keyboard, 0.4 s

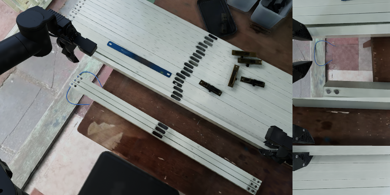R 452 875 25, -16 98 8, 50 1 86, 18. L -288 888 411, 0 100 -1, -50 -1 -86, 45. Camera 934, 0 97 24, 100 0 0

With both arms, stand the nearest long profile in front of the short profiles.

R> a10 f1 s16 x18 L> d2 s3 x1
